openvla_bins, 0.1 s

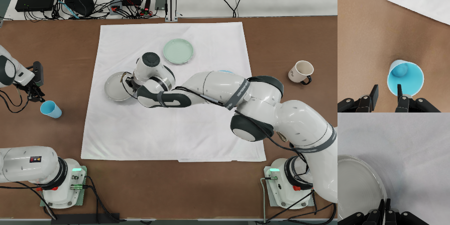R -183 -122 1095, -32 22 92, 86 48 18, 7. L -636 -75 1007, 6 48 88, 32 82 -47, 35. Camera 1018, -2 -38 -93

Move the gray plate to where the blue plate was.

127 129 131 129 128 128 0 129 131 134 128 128 128 102
